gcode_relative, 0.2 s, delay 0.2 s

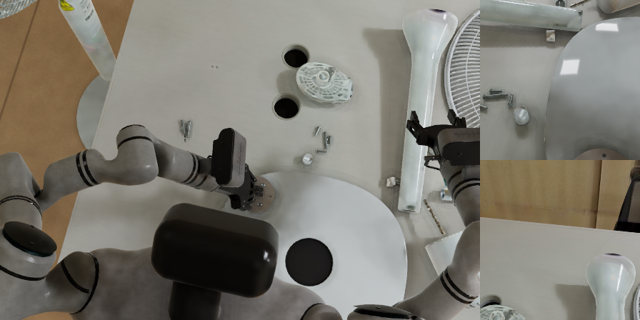R 421 -330 220, 79 20 -58, 25 -97 1, 64. L 247 -39 90, 9 -61 -79, -99 -15 0, 6. Camera -5 -60 1253, 26 5 -97, 21 -98 0

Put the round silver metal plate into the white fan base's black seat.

T2 G91 G1 X-21.1 Y-17.6 Z-0.3 A0.1 B-0.1 C-5.4 S0.0
